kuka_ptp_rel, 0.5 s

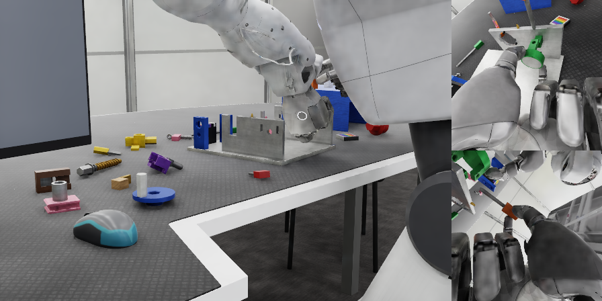R joints 40 -79 -1 126 -61 -60 8, 321 -151 159, 44 81 -39, -86 50 6, 10, tips -46 -88 192, -46 -105 193, -28 -79 94, -8 -80 88, 11 -86 81. L joints 79 -28 -24 105 78 -37 3, 313 -110 71, 37 -91 -18, -54 -4 -84, 37, tips -51 76 191, -51 126 193, -26 85 90, -5 87 85, 13 92 75. Camera -397 926 251, 67 -72 -20, -73 -68 0

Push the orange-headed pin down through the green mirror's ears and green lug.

R: GRIP(0.0)
L: PTP_REL {A1 -0.39, A2 1.38, A3 0.52, A4 -0.83, A5 0.68, A6 -0.39, A7 0.63}
L: GRIP(24.1)
